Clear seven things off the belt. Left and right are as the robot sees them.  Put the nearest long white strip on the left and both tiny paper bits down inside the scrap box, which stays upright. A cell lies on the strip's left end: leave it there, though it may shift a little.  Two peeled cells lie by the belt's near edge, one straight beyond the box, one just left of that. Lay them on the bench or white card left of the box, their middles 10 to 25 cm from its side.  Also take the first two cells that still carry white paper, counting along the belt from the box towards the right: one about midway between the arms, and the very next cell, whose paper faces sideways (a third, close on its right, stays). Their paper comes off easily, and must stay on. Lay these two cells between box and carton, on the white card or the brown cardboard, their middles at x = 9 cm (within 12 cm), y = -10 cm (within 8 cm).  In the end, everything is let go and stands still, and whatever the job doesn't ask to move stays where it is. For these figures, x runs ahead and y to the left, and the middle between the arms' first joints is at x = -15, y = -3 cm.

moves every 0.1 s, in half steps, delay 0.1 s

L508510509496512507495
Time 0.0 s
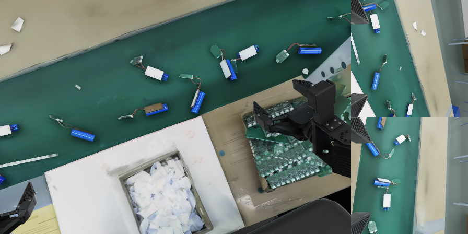C576 R559703316459560569587503549108e631685214 L410700266509557582599499490108e460684158

L513520517491524514500
L519530519489530515492
L519534519486530517494
L518534521486532517492
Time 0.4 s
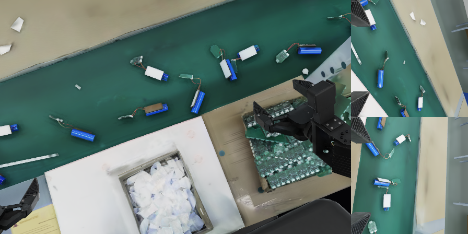C576 R559703316459560569587503549108e631685214 L413703270516563576596508473102e454680158

L520532521488532517494
L518532521488530517492
L520532521488532517494
L518530523488532517492
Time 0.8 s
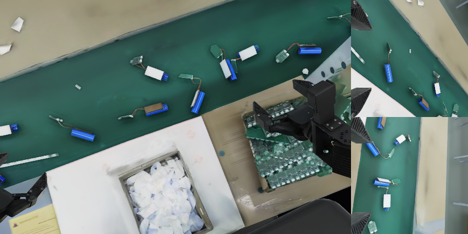C576 R559703316459560569587503549108e631685214 L417710274524571566586517451094e444675160

L518530523488532517494
L518530523487532519492
L516530522487532519494
L516528522488532517492
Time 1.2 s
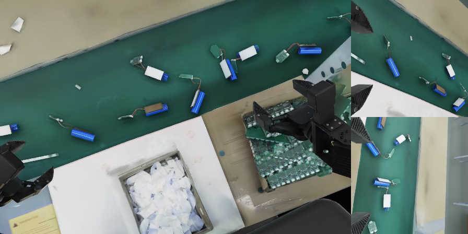C576 R559703316459560569587503549108e631685214 L420716279527580553569522431085e435669165

L516528522488530517494
L516528522488530517492
L518528523488532517494
L515528524487532519492
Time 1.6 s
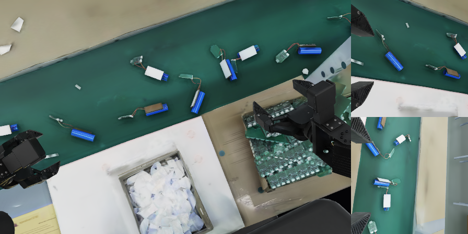C576 R559703316459560569587503549108e631685214 L424722283528587540549523416077e427664174

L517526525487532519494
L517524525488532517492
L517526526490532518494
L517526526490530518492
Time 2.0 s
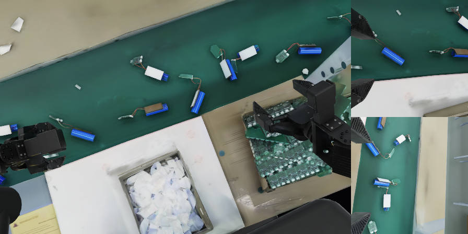C576 R559703316459560569587503549108e631685214 L427728287523594526525520405068e425664186

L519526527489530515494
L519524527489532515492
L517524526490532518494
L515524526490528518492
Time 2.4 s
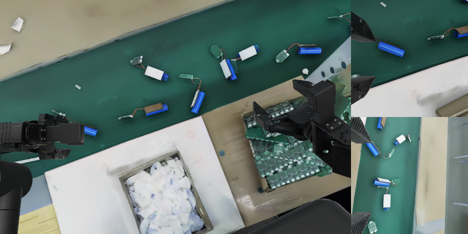C576 R559703316459560569587503549108e631685214 L431733292515598513500514401060e426666198

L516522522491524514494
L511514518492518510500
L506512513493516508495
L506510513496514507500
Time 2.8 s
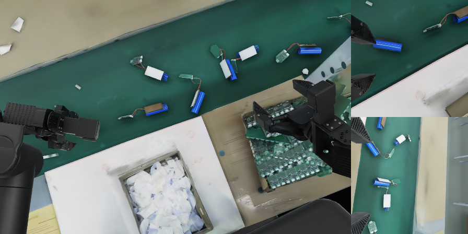C576 R559703316459560569587503549108e631685214 L433737296507600505483507402053e428667207

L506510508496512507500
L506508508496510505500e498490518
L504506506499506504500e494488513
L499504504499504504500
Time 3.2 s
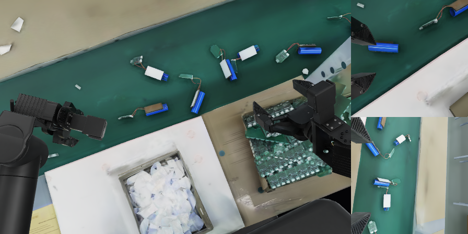C576 R559703316459560569587503549108e631685214 L435739298504600503474503403050e429666212

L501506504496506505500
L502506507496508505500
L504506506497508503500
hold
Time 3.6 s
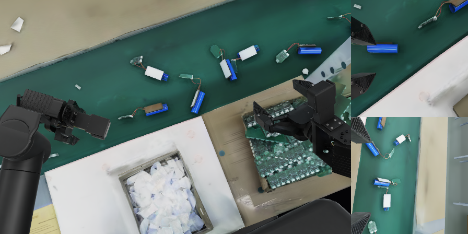C576 R559703316459560569587503549108e631685214 L435740299501600501470501405050e430666214

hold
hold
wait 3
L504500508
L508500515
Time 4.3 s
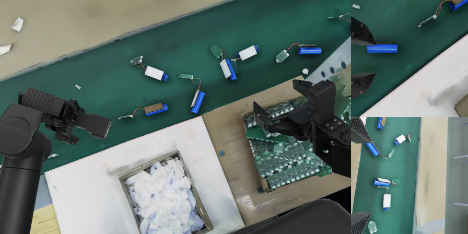C576 R559703316459560569587503549108e631685214 L436741299500600500469500405050e430666215

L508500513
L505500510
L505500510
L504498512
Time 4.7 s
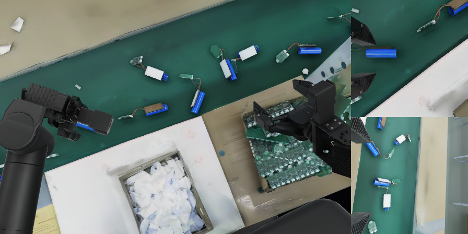C576 R559703316459560569587503549108e631685214 L437741302500600500469500405050e431666217

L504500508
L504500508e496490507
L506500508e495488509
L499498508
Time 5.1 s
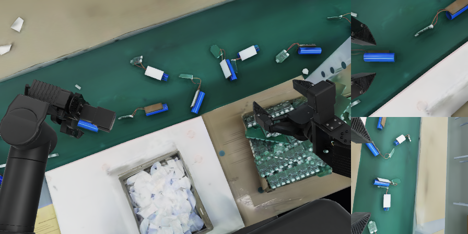C576 R559703316459560569587503549108e631685214 L439741304500600500469500405050e432665219

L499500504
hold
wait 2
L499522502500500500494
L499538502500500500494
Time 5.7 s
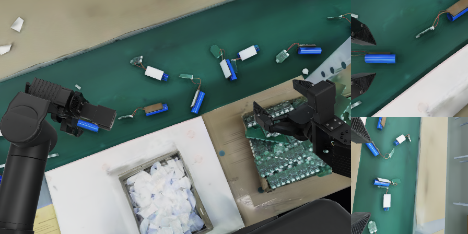C576 R559703316459560569587503549108e631685214 L438741304500600500469500405049e432664220

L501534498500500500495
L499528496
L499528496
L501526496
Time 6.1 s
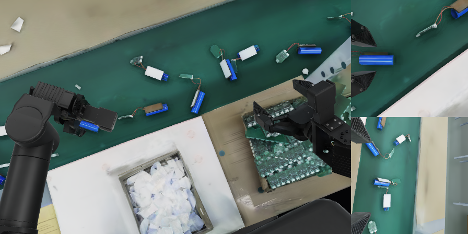C576 R559703316459560569587503549108e631685214 L438748305500600501469501405044e433666221

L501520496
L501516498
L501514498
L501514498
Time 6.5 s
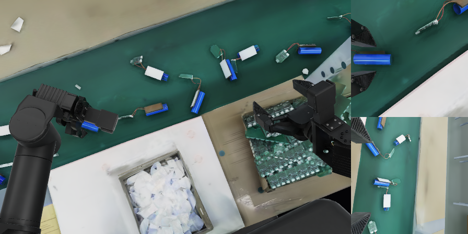C576 R559703316459560569587503549108e631685214 L438751305500600501469501405044e434667222

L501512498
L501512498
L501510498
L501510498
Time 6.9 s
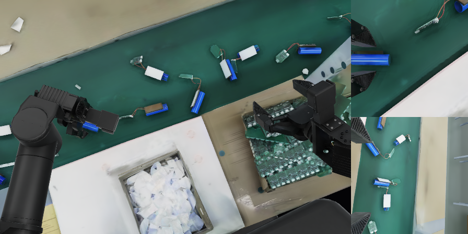C576 R559703316459560569587503549108e631685214 L438753305500600501469501405044e435667222

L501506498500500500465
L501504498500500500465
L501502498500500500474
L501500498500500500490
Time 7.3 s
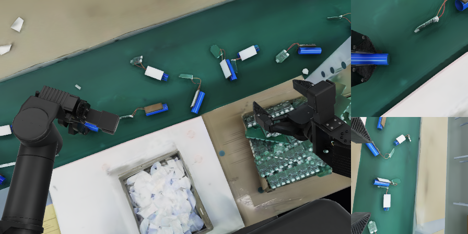C576 R559703316459560569587503549108e631685214 L438754305500600501469501405020e435667222

L501502498500500500490
L501502498500502500490
hold
hold
hold
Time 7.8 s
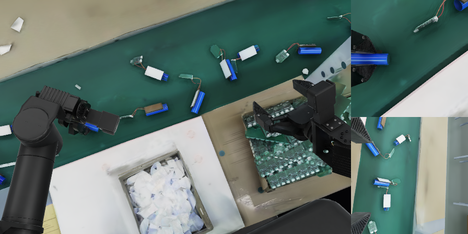C576 R559703316459560569587503549108e631685214 L438754305500600501469501405020e435667222

hold
L499482497
L498462499
L500442500500496500490
L501430496502494501490
L503440478502490501490
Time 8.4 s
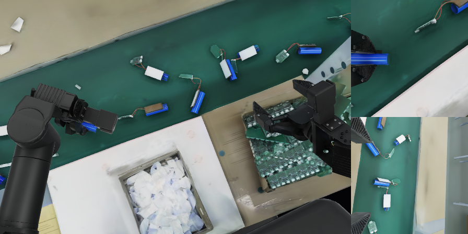C576 R559703316459560569587503549108e631685214 L438747303500600499470499405020e432666219

L503452459503486499490
L506468443501484498490
L506476437500484500490
L508488435500486500490
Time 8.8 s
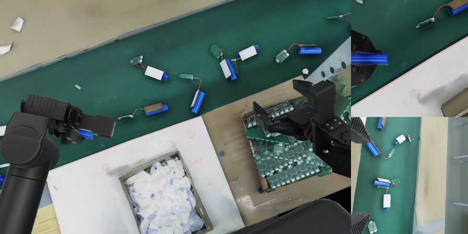C576 R559703316459560569587503549108e631685214 L438738294500600500481500402020e427665209

L507492433500486500490
L507496433500484500490
L507496433501484498490e478472440
L507498433501484498490e477466442
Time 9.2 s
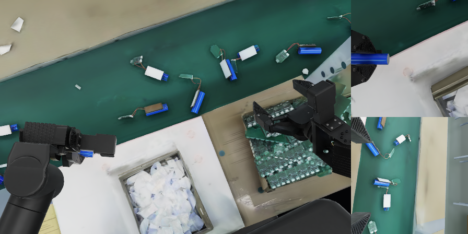C576 R559703316459560569587503549108e631685214 L439737280500600500493500400020e424663196

L503496432499486502490
L508498431500486500490
L507498433501484498490
L506498430500484500490
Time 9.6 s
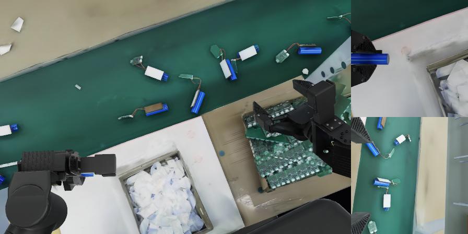C576 R559703316459560569587503549108e631685214 L440736266500600500505500400020e420655185

L505496432500486500490
L508498431498486499490
L505498432498484499490
L508502431500486500490
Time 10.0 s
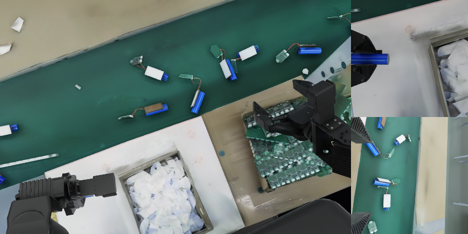C576 R559703316459560569587503549108e631685214 L440736253500600500517500402020e417646176

L504504430499486502490
L506512430498486499490
L504516442498488499490
L502510461497492501490
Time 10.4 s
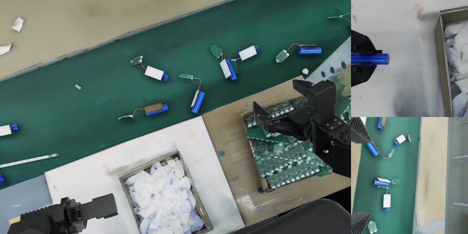C576 R559703316459560569587503549108e631685214 L441738239500600501528501404020e415633173

L504516476500494500490
L504522482
L502524482498498499490
L501514492
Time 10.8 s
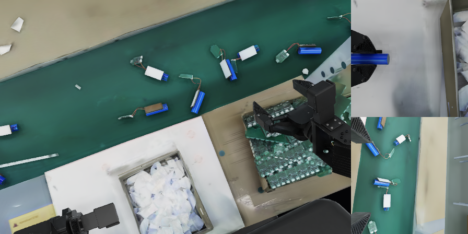C576 R559703316459560569587503549108e631685214 L441742234500600501532501405020e415630172

L503512499
L500514500
L503514499
L502512501
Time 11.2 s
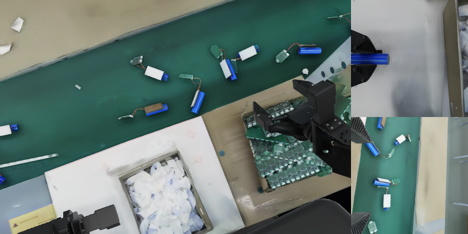C576 R559703316459560569587503549108e631685214 L441745233500600500532500405020e415633172

L502508501
L502508501
L501508503
L502510501
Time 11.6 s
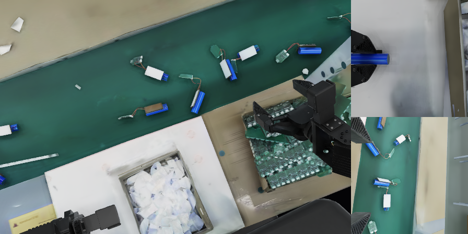C576 R559703316459560569587503549108e631685214 L441747233500600500532500405020e415635171

L501508503
L502504501500498500516
L502504501500498500516
L502502501500500500513
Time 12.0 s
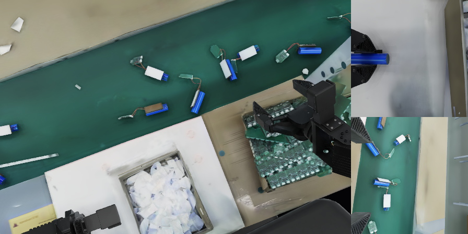C576 R559703316459560569587503549108e631685214 L441748233500600500533500405026e416636171

L501500503501500498505
hold
L497498503
hold
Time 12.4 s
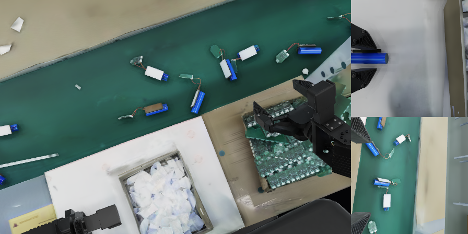C576 R559703316459560569587503549108e631685214 L442748233500600500533500405034e416636171

hold
hold
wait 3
L500480500
L500462500
